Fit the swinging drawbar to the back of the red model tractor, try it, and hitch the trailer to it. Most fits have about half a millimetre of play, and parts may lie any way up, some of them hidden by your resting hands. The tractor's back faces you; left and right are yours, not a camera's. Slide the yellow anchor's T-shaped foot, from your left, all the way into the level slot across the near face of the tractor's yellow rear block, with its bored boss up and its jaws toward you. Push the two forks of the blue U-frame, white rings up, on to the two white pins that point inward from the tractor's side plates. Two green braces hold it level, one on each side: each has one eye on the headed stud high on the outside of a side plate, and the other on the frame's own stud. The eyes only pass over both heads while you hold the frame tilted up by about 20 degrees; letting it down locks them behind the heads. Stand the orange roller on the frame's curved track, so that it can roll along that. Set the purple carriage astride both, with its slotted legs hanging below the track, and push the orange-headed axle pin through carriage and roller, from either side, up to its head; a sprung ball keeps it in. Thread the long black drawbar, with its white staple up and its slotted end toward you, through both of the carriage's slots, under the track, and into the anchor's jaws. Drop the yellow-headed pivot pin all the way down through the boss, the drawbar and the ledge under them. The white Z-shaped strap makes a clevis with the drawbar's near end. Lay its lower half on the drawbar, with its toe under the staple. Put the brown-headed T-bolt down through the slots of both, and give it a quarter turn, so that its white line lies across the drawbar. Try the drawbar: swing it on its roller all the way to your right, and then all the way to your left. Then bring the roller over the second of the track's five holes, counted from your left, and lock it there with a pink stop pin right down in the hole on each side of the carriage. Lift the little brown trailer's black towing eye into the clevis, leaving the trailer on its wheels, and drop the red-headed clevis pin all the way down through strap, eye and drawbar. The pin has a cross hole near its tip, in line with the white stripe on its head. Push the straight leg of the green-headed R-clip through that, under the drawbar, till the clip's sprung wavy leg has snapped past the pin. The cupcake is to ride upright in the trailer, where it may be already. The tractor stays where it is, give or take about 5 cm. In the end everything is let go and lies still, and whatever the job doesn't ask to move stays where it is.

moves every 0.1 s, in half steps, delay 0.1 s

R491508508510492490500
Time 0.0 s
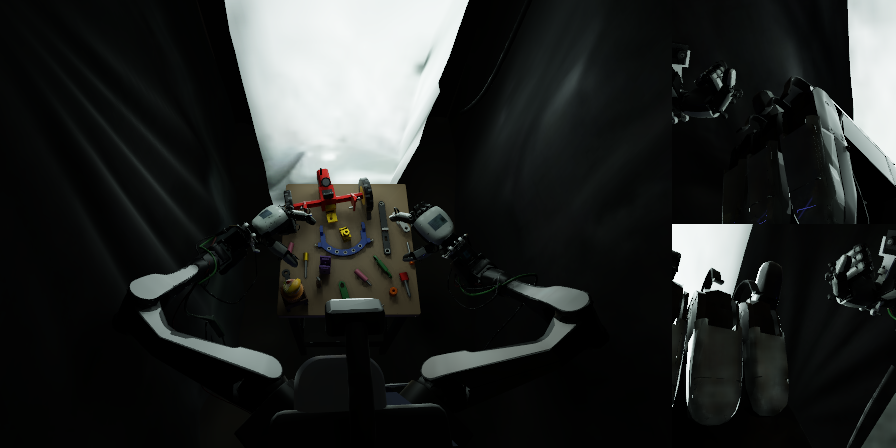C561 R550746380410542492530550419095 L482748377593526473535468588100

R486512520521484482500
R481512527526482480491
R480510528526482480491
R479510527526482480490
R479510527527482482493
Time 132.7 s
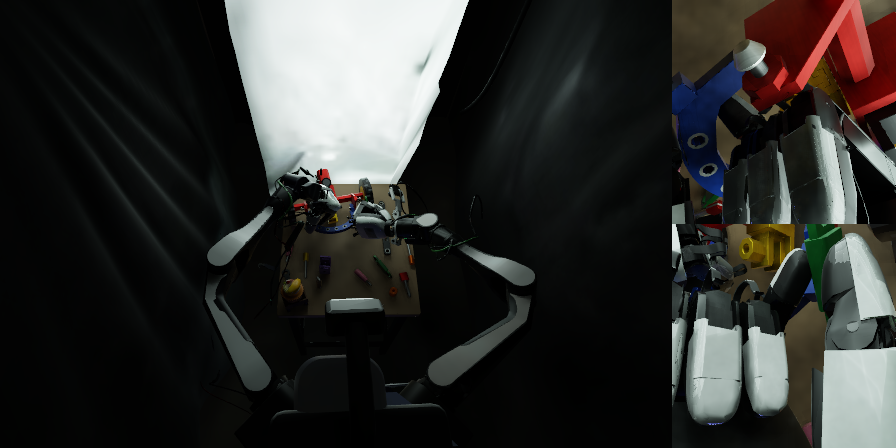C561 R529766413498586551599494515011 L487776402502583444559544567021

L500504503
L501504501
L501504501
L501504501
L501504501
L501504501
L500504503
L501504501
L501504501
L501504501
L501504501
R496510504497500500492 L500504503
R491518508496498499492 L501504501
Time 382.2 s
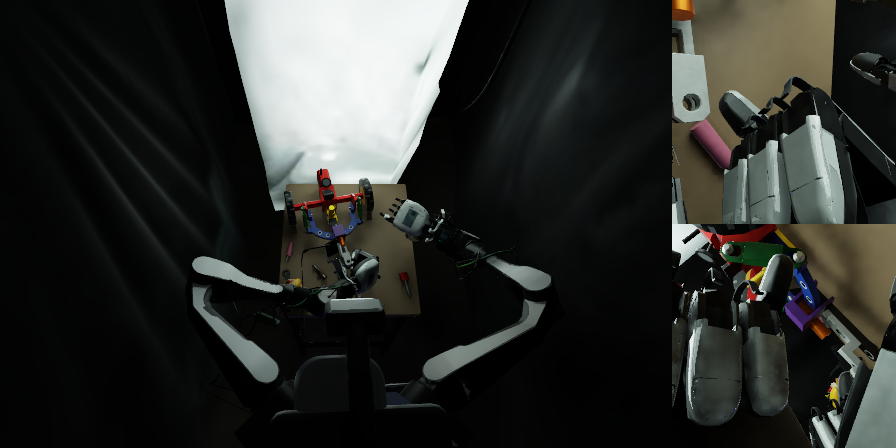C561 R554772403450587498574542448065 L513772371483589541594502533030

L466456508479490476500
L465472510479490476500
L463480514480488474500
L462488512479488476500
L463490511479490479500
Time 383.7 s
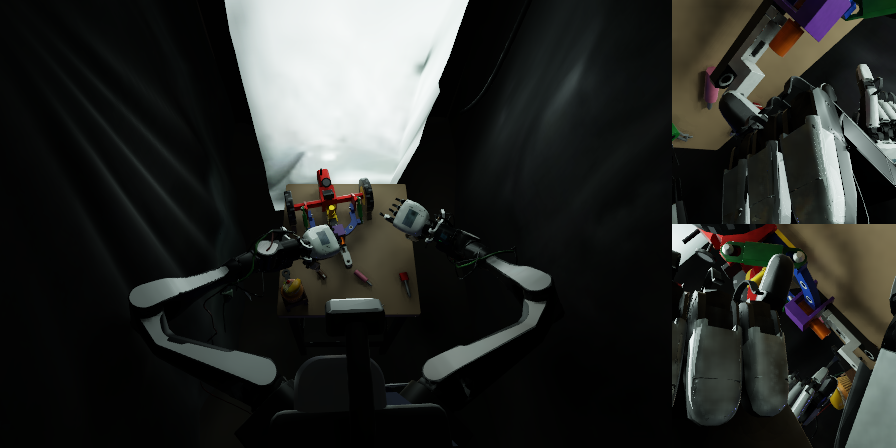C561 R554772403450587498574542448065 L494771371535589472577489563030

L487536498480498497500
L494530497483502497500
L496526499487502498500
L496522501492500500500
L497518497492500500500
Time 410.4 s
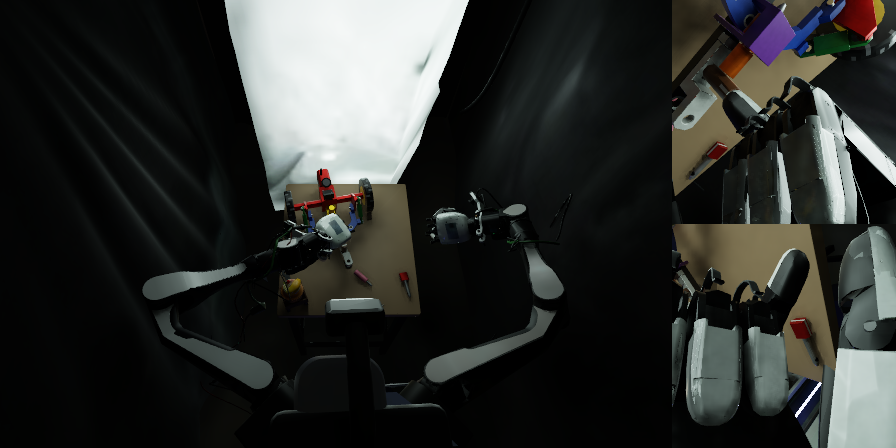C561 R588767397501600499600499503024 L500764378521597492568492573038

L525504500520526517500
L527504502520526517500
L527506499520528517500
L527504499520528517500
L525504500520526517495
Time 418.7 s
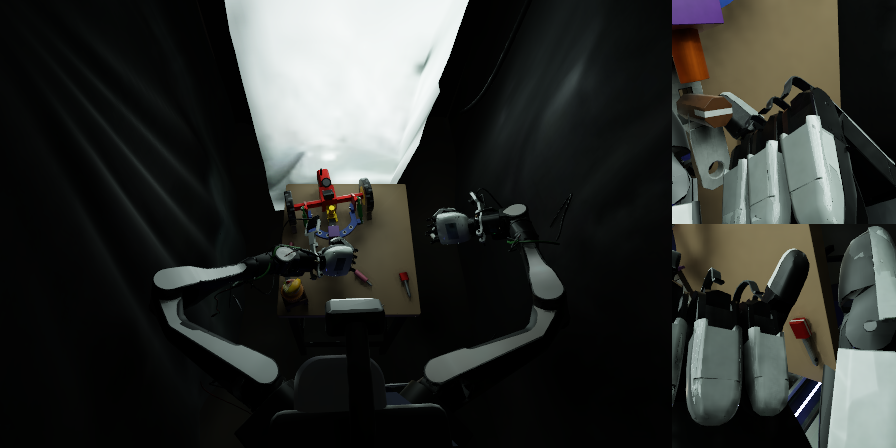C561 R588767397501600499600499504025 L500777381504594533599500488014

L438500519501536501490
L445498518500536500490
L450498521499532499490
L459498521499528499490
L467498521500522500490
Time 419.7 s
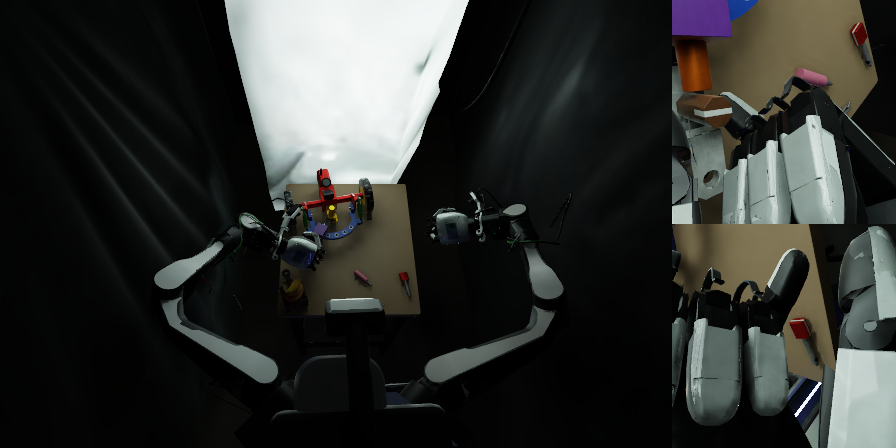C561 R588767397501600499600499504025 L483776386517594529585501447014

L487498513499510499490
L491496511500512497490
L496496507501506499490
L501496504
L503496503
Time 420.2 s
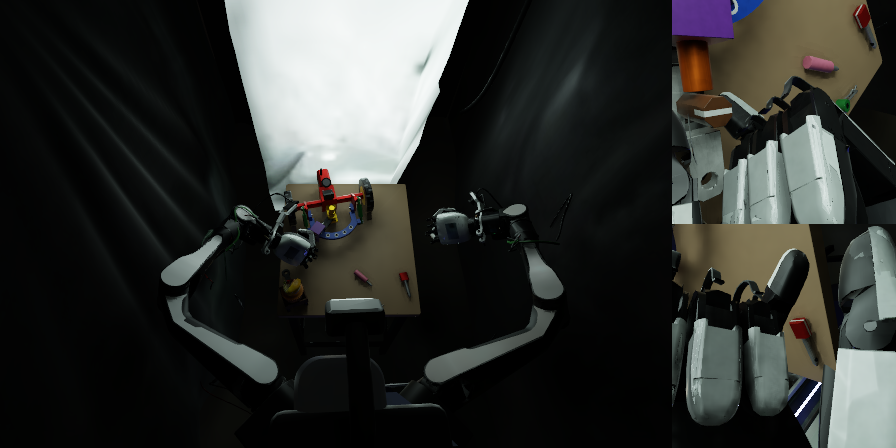C561 R588767397501600499600499504025 L481776388518594528581501442014

L503496500
L503496500
L503496500
L503496503
L501498501
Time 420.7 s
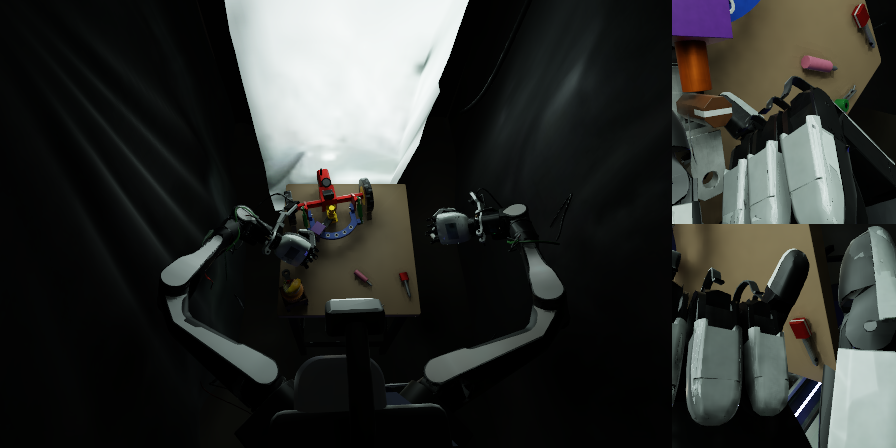C561 R588767397501600499600499504025 L481776388519594528581501442014

hold
hold
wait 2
L497500503500504500490
L494500506500508500490
L494500506500506500490
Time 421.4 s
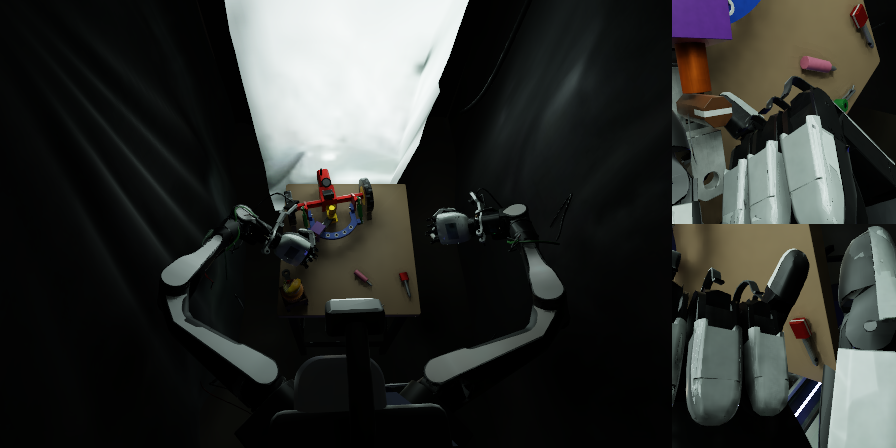C561 R588767397501600499600499504025 L481776388520594528580501440014

L496500504
hold
hold
hold
L510500493500484500490
L523502483499470501490
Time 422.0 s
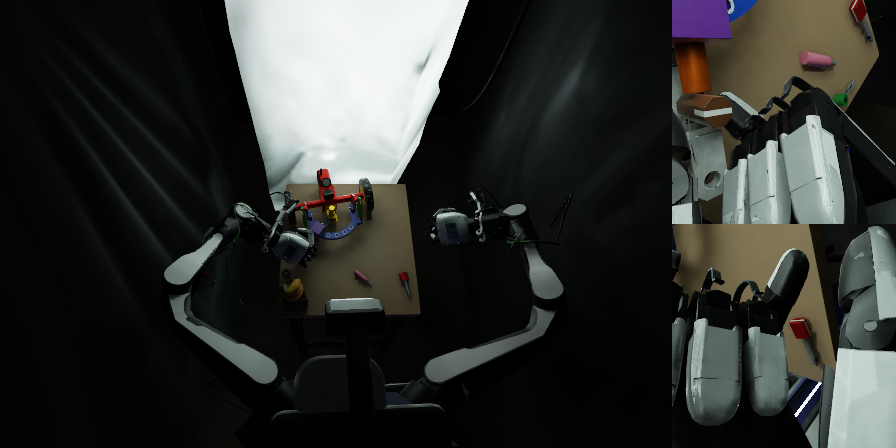C561 R588767397501600499600499504025 L481776388519594527581500442014

L534502475500464500490
L537500475500464500490
L536500476500466500490
L533500479501472501490
L526500483501480501490
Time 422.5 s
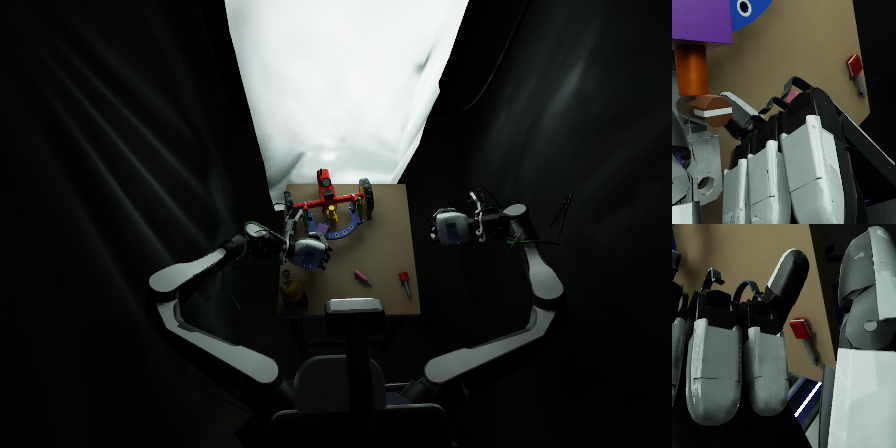C561 R588767397501600499600499504025 L490776384510594531595500468014

L521500487500484500490
L516500490500488500490
L514500492500490500490
L516500493500490500490
L516500493499490501490
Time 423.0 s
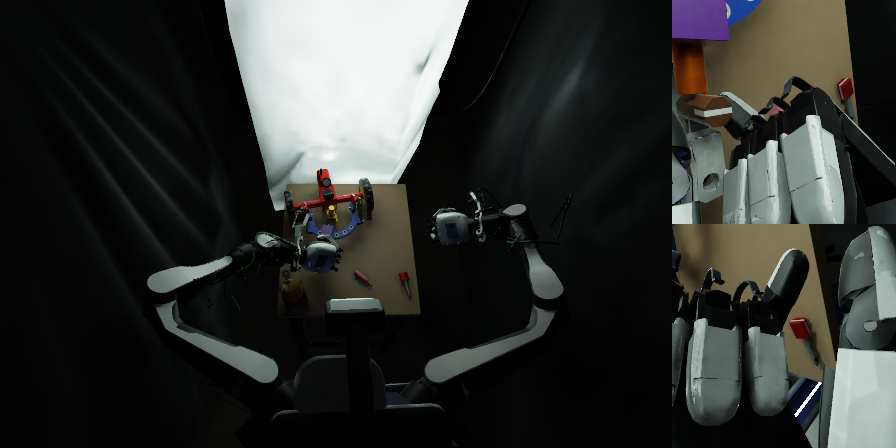C561 R588767397501600499600499504025 L494776383507594532598500480014

L517500492500490500490
L516500493
L510502493
L503502494
L501502496
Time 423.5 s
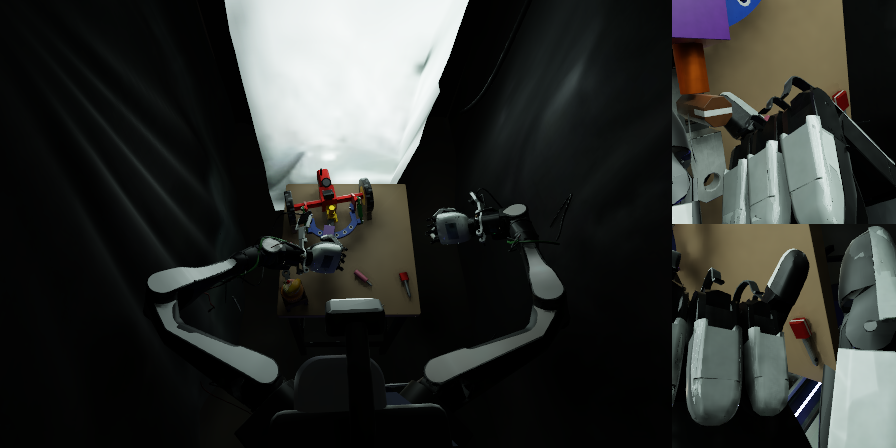C561 R588767397501600499600499504025 L496776383506594533599499484014

L501502496
L501502496
L501502496
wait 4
L494502500499498501490
L487502501499494501490
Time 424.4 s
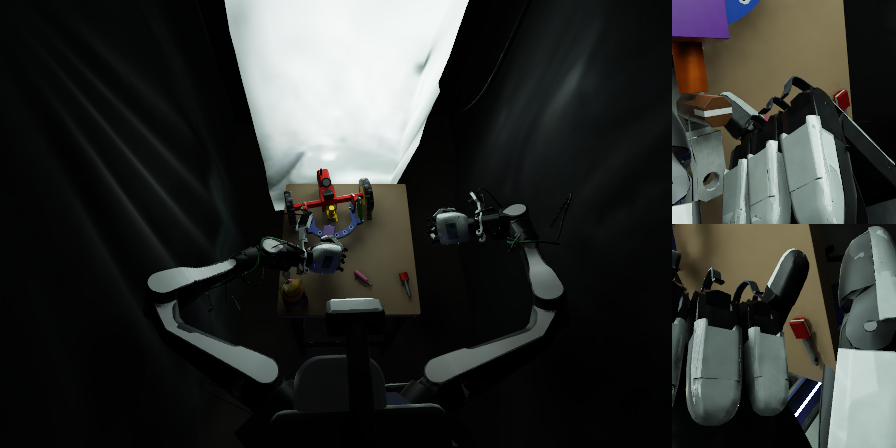C561 R588767397501600499600499504025 L496776382505594533599500484014

L490500501
L491500503501496501490
L490500504501494501490
L493500504
L494500503
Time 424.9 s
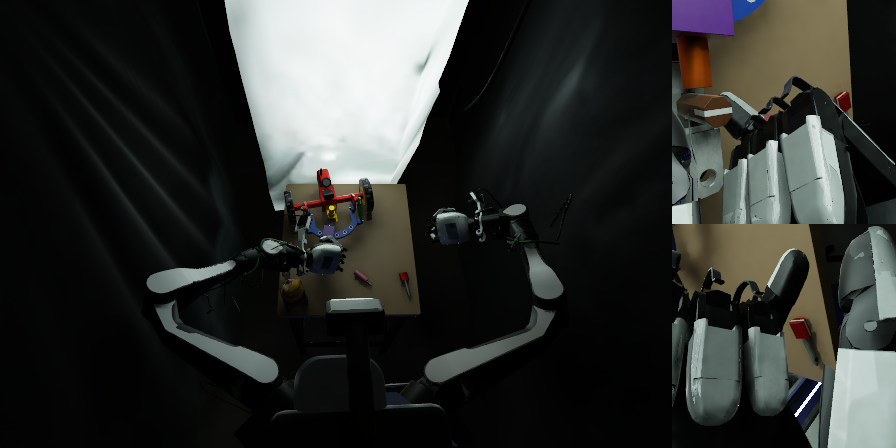C561 R588767397501600499600499504025 L495776382504594533599500487014

L496500504
L496500504
L494500503
L494500503
L496500504
hold
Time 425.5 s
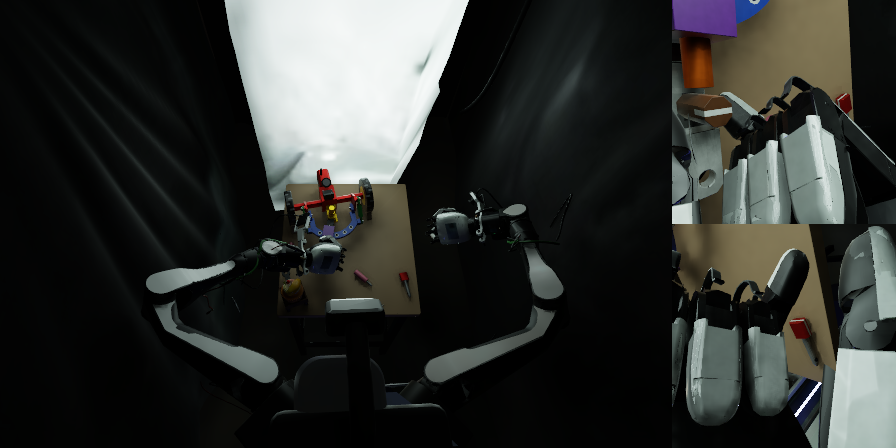C561 R588767397501600499600499504025 L495776382504594533599500488014

hold
hold
L500500500500500500518
L500500500500500500518
L500500500500500500515
L501500499500500500509
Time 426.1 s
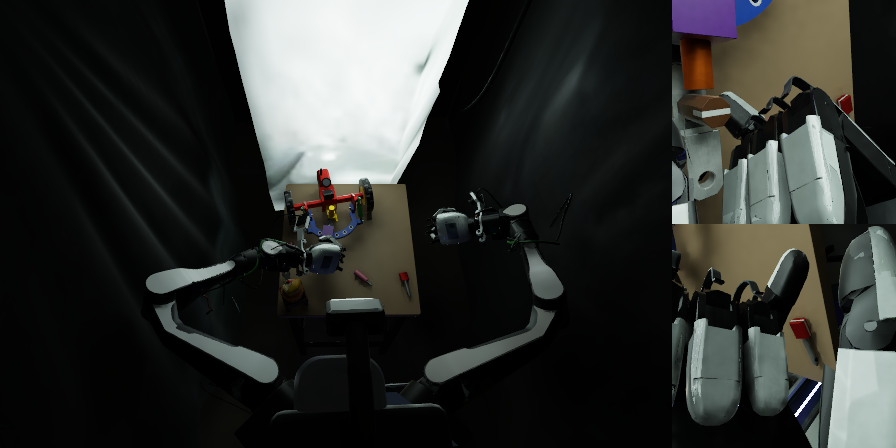C561 R588767397501600499600499504025 L495776382504594533599501488021

L501500499500500500507
L501500499500500500505
L501500499500500500505
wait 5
R472506491500490500500 L500490492
R444510482500480503500 L502480482
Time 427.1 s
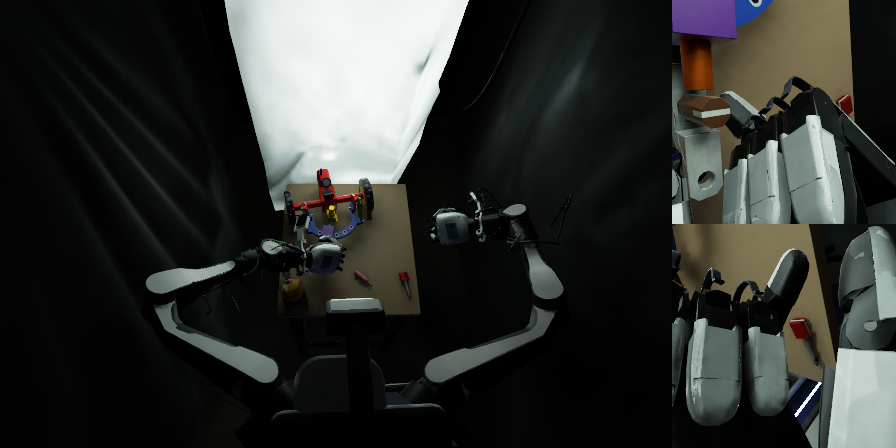C561 R588768396502600500600498504025 L495776382503594533599501488023

R421512477500472506500 L503470477
R413512474501470507500 L502466476
R415514474503472506500 L500466475
R432510477501478504500 L499472479
R432510477500478503500 L499484490
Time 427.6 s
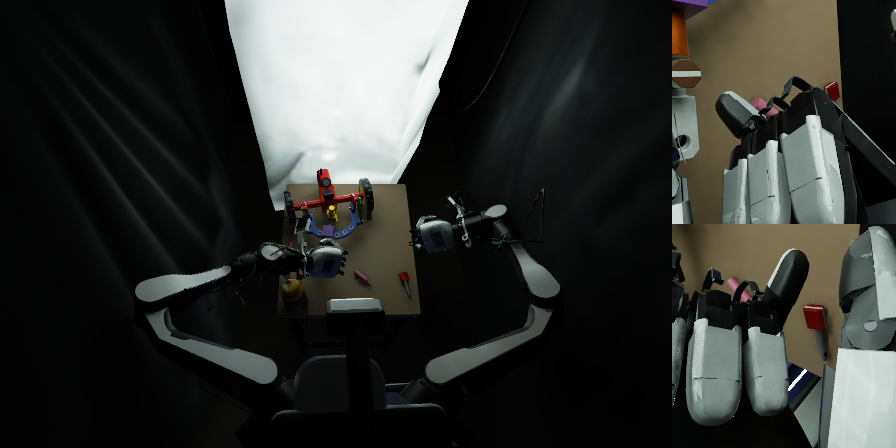C561 R571771391498600501597501526025 L496770376503594533599501488023

R428510478503476503500 L497492497
R435508482504480504500 L499498501
R429510479504478504500
R428512478504476501500
R437510481503480503500
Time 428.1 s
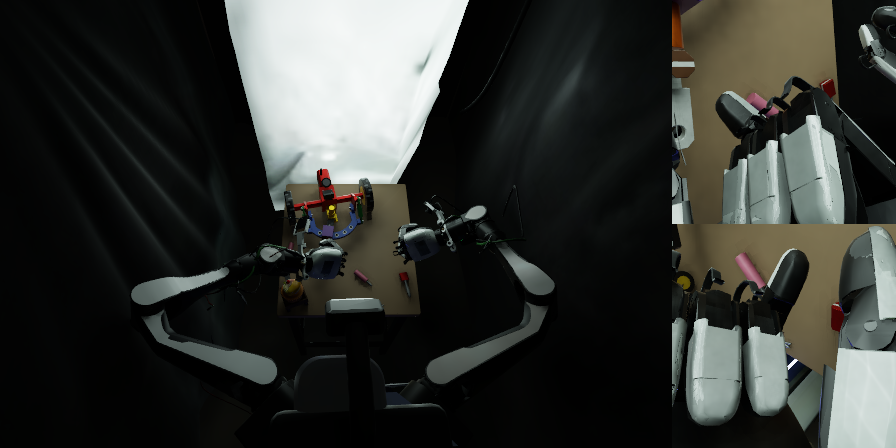C561 R556774386497600504590501544025 L495769375503594533599501488023

R431510481504478504500
R428512478506476503500
R435510480503480503500
R430510477503478503500
R431510478506478503500
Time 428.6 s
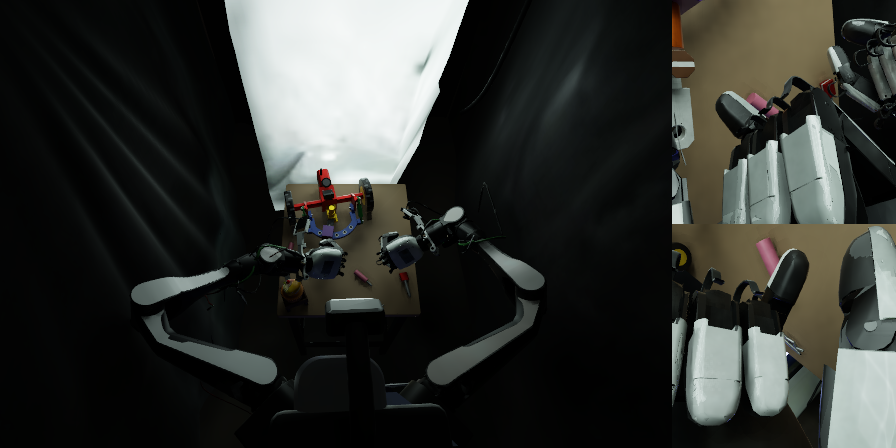C561 R543776382495600506582501557025 L495769375503594533599501488023

R434508478504478504500
R455504485501486504500
R465504490501490501500
R468504490503490500500
R469502491503490503500
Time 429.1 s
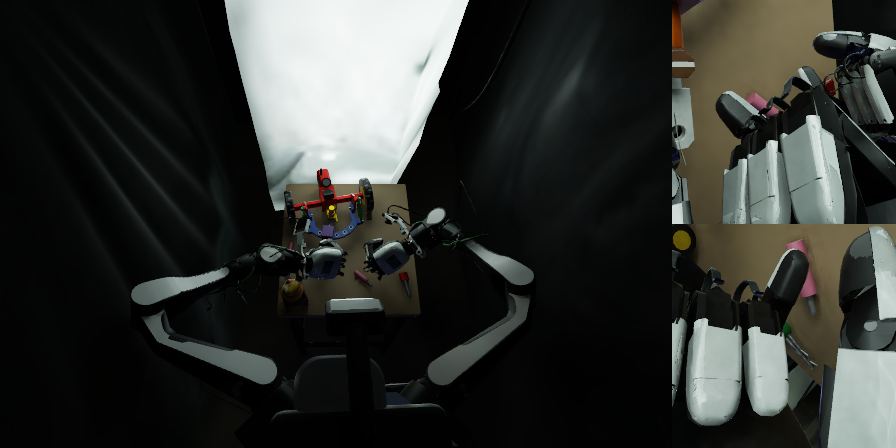C561 R533778379493599508575500566025 L495769375503594533599501488023

R469502491503490503500
R475502491501492501500
R479502493501494501500
R480500494501494501500
R480502494501494501500
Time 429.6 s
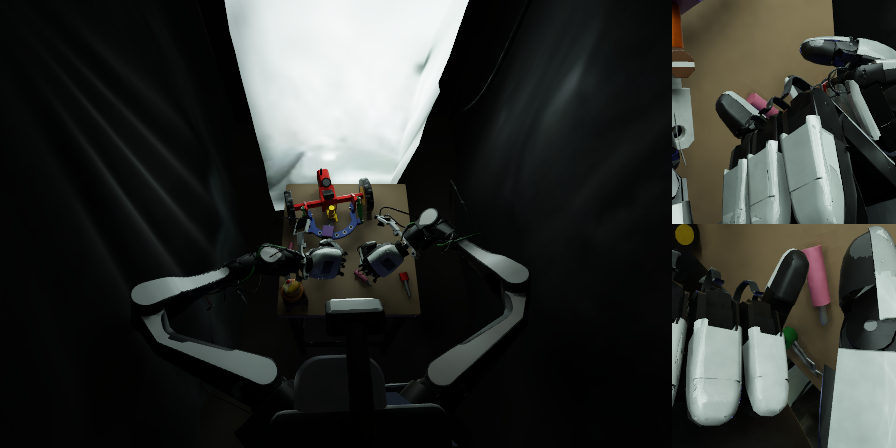C561 R528779377491599509571500571025 L495769375503594533599501488023

R482502496501494501500
R487500496
R493498499
hold
hold
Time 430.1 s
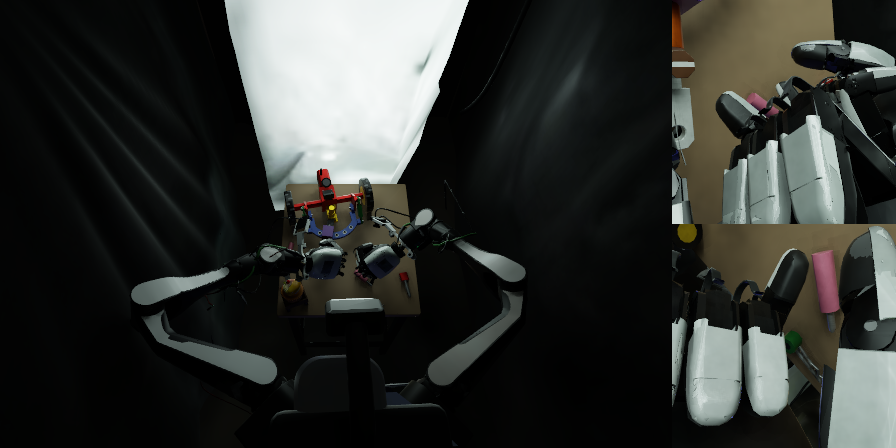C561 R526779376490599510569500572025 L495769375503594533599501488023

hold
R503514475
R509530455500502500500
R510528459
R513526462
R509524466
R509526463
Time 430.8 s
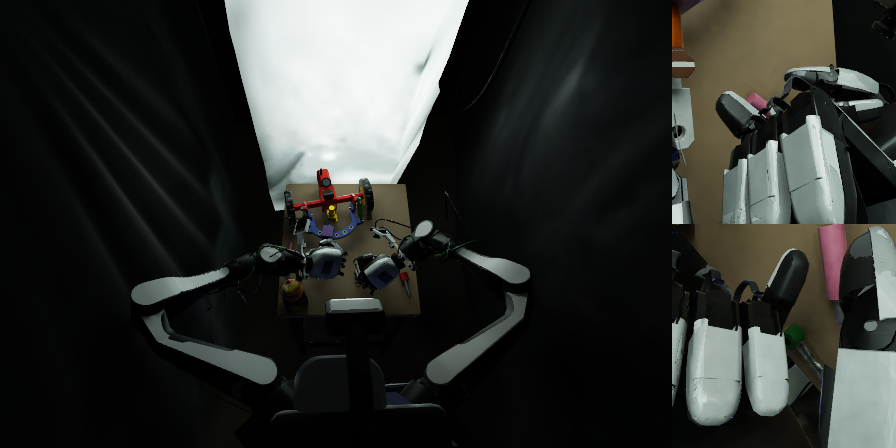C561 R526785367489599510569500572025 L495769375503594533599501488023

R507518473
R504516490
R503520497
R503524497
R501522496
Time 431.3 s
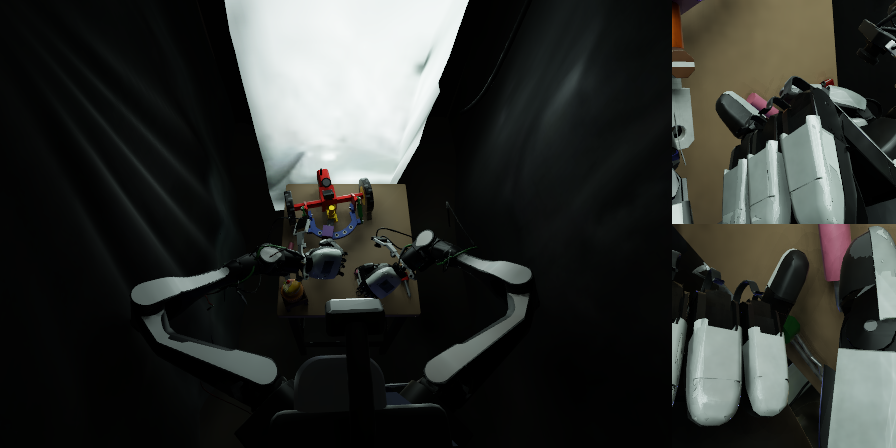C561 R527789364490599509569500572025 L495769375503594533599501488023

R500516497
R500516500
R500518500
R500518500
R501514499499502499493
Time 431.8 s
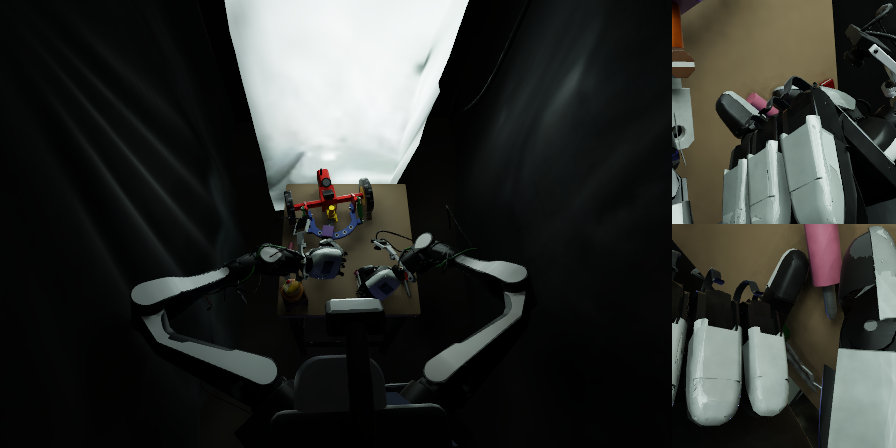C561 R527791364489599509569501572025 L495769375503594533599501488023

R501514499500502497493
R501514499500500497492
R500514497500500497494
R499512496499500499480
R497512494499500499482
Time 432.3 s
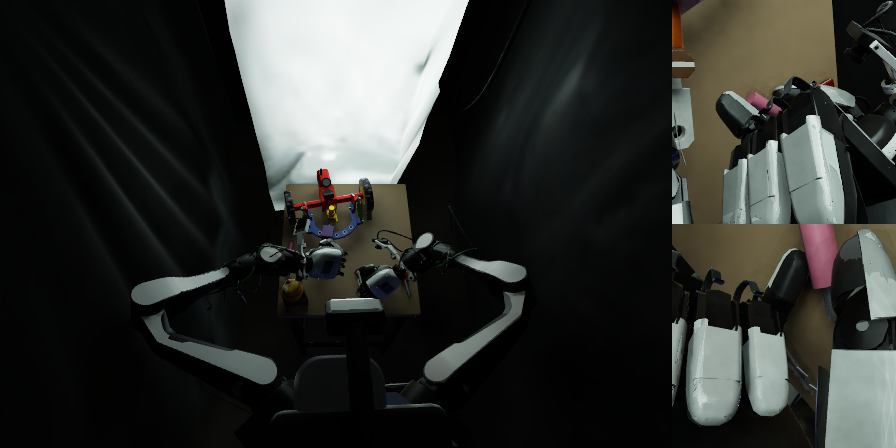C561 R528792366489599510571500571015 L495769375503594533599501488023

R497510491497498497488
R496508493497498497489
R496508493499498499489
R496508493
R497508491
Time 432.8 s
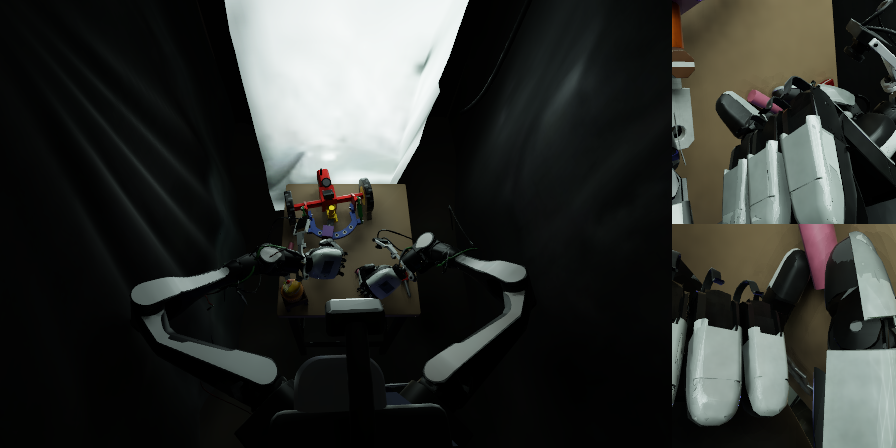C561 R528792366489599510570501571014 L495769375503594533599501488023

R497508491
R496508493
R496508493
R496508493
R496508493
R497508491
R496508493
R496508493
R497508491
R496508493
R496508493
R496508493 L497496500493488493500
R496508493 L496494499485474487500
R497508491 L493494499482468487500
R496508493 L493492499482468487500
R496508493 L496490499482470487500
R497508491 L496490499482468487500
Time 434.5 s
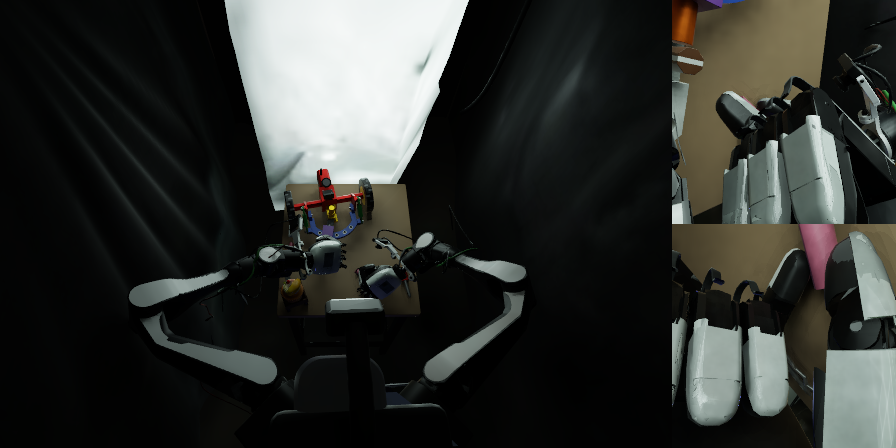C561 R528792366489599510570501571014 L495767375508598518598489516023

R496508493 L494490500483468489500
R496508493 L496492499482470487500
R496508493 L496490499482470487500
R497508491 L494490500482468487500
R496508493 L494490500485470487500
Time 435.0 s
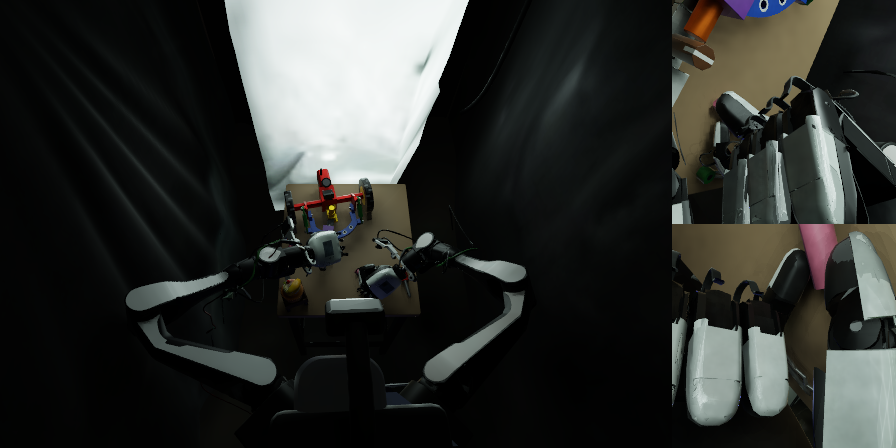C561 R528792366489599510570501571014 L494765375515599506589484542024

R496508493 L494490500482470487500
R496508493 L494492500480470486500
R496508493 L494490503482470487500
R496508493 L494490500482470487500
R496508493 L496490499480470486500
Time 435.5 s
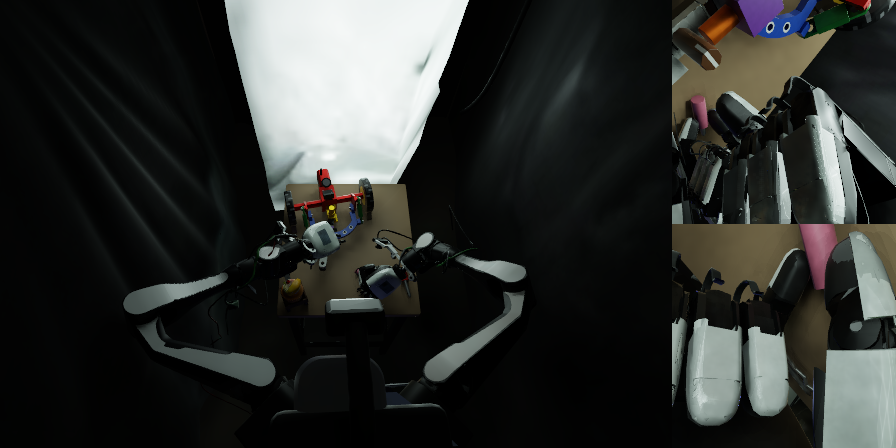C561 R528792366489599510570501571014 L492763375528596494571483568024

R496508493 L496492499480470486500
R496508493 L494492500480470486500
R497508491 L491490503480470486500
R496508493 L491490506480468486500
R496508493 L491490506480470486500
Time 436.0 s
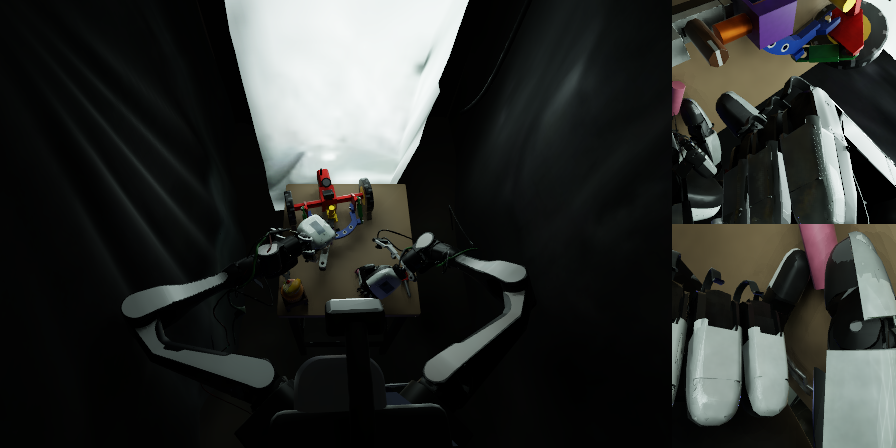C561 R528792366489599510570501571014 L491761374543589486549490586024

R496508493 L494492503479470487500
R497508491 L497492503479470487500
R497508491 L497492503479472487500
R496508493 L497492503479472487500
R496508493 L496490501478472486500
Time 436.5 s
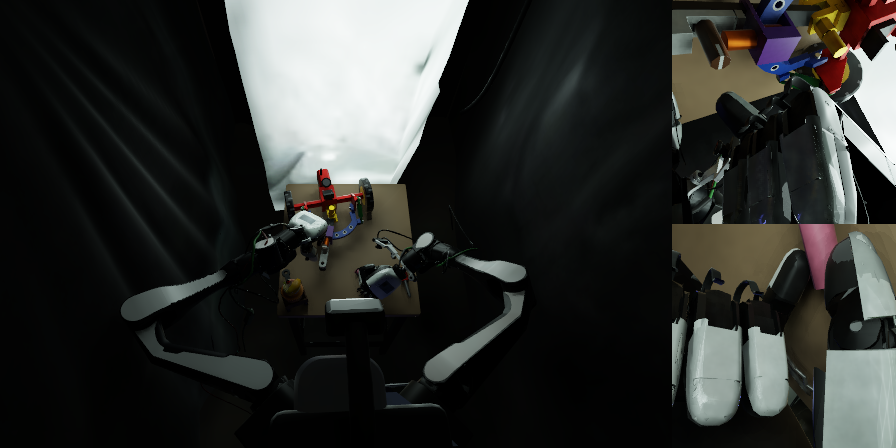C561 R528792366489599510570501571014 L490760375556581483527502596024

R496508493 L496490501479472487500
R496508493 L496490501478472486500
R496508493 L494492503478472486500
R497508491 L494492503478472486500
R496508493 L494492503477472488500
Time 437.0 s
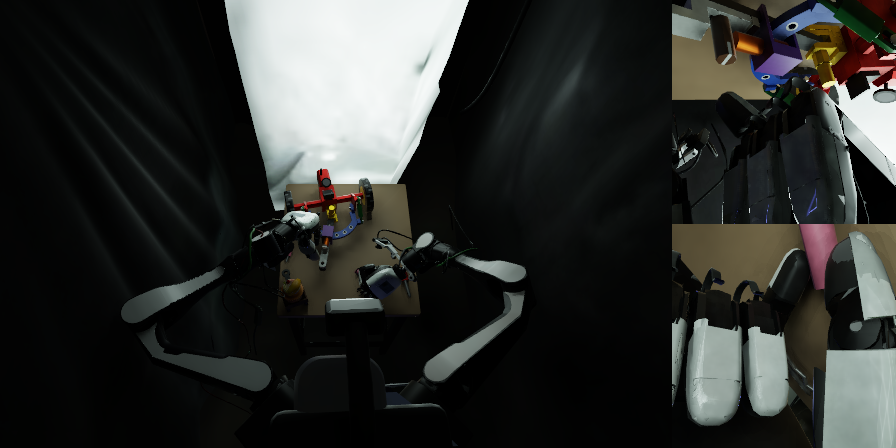C561 R528792366489599510570500571014 L489758374571568483503521598024

R496508493 L494492503477472488500
R496508493 L497492503476472487500
R496508493 L494492503476472487500
R497508491 L494492503475474488500
R497508491 L494492503475474488500
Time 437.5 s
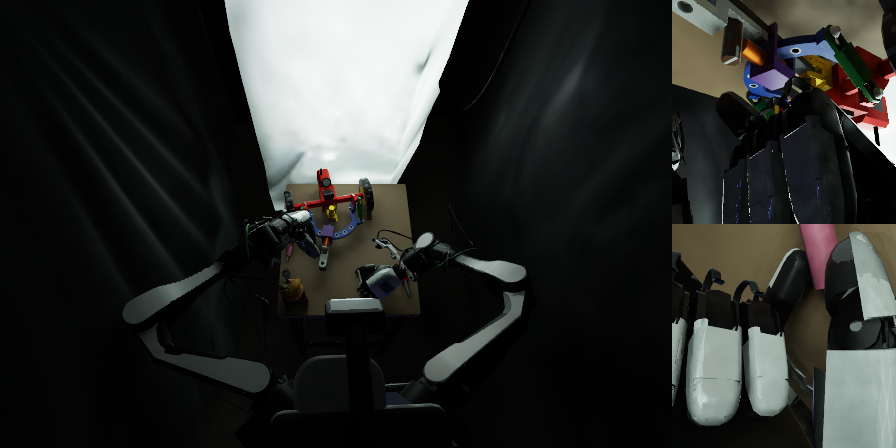C561 R528792366489599510570501571014 L488756374581557487486540591024

R494478491 L496492504475474488500
R493448490500496500490 L494492503476474490500
R496450493 L497494503485484493500
R484440515513496510490 L496494501483484494500
R473438527521496513490 L499494501477480491500
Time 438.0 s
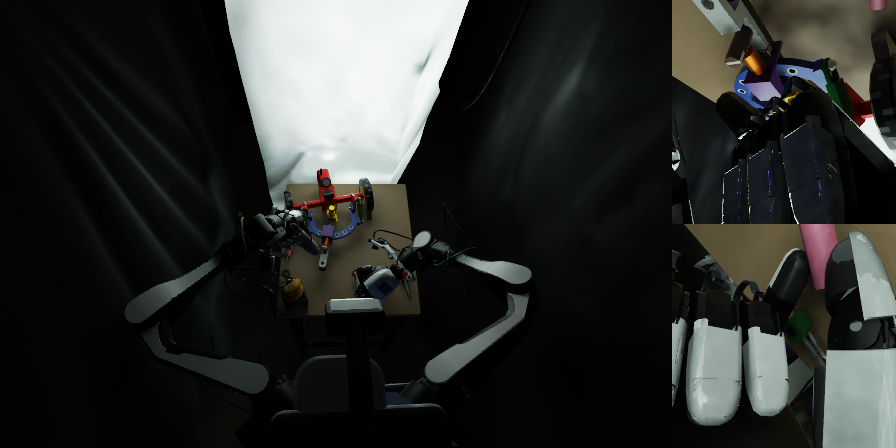C561 R525785364488599512567499574014 L487754374588547494474559576024

R477452522517498511490 L497496503483486494500
R469454517517494514490 L497496503486486494500
R460450517522490517490 L499494501480480491500
R464456515518494516490 L497496500483484494500
R463452517518494516490 L494496503482484496500
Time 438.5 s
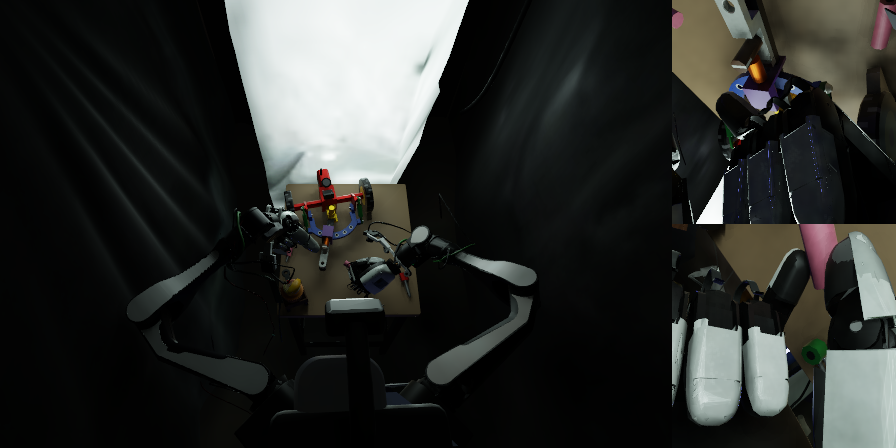C561 R517775367477594524563496577014 L487753374591542499468571563024

R460446519522490517490 L497492503476480493500
R467454515517494514490 L499494501483486494500
R467456515515494513490 L497496503484488496500
R467458515518494513490 L499496501482486493500
R466456517520494514490 L497496503480484494500
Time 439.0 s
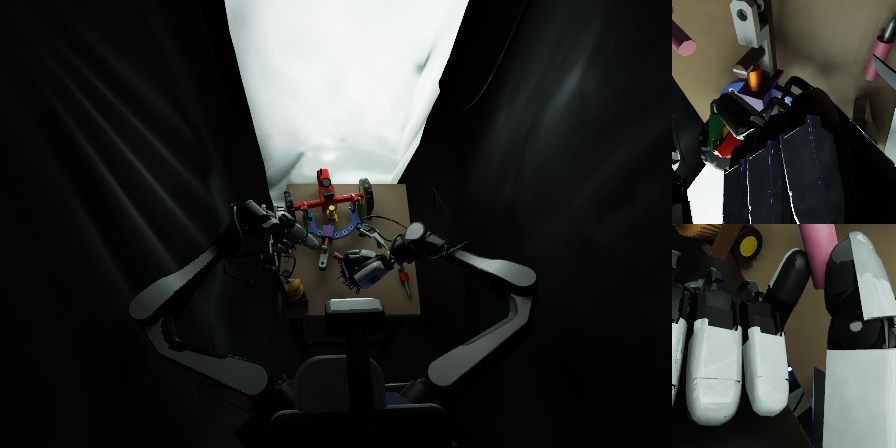C561 R509767370466587536558489581014 L486752374593537504466582546024

R480468511511496509490 L497498503489490497500
R486474511508496509490
R486474514511498509490
R486474514510498507490
R490476513508500506490
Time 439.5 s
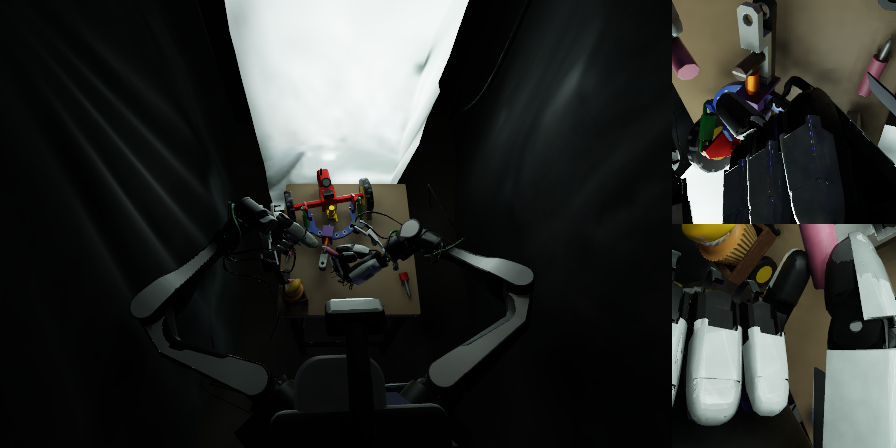C561 R504762372459581542556486582014 L486751374593536507465584541024

R491478511507498507490
R493480510507498504490
R491480511507500504490
R491478511507500507490
R496484510506500506490
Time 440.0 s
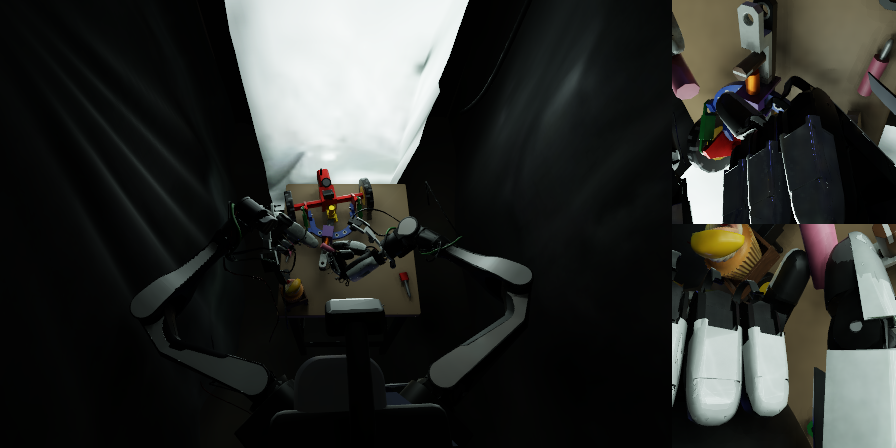C561 R501759373455577546555483582014 L486751374593536507465584541024

R499488507
R501490507
R504490507
R504490507
R504490507
R503494506
R503496503
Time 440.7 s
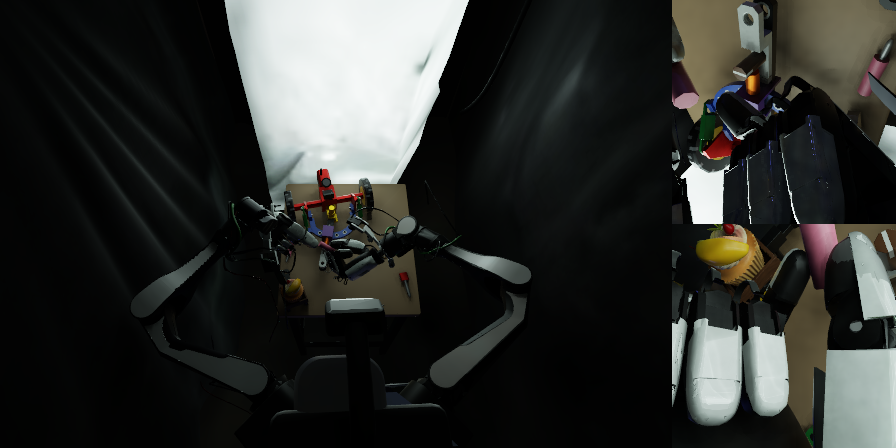C561 R500758373454576546555483582014 L486751374593536507465584541024

hold
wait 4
L516506502
L527512505500502497500
L531514503
L528514503500504497500
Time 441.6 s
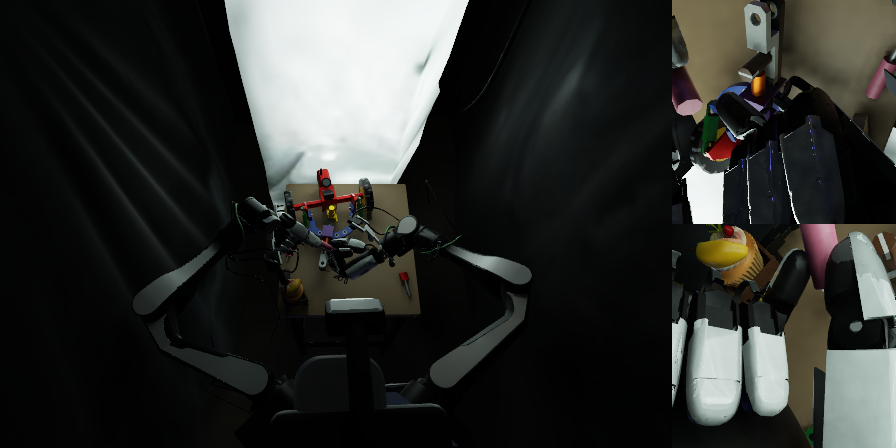C561 R501757374455576547555483582014 L489752375594534506466585541024

L521510502
L517508503
L516508502
L516508502
L516510502
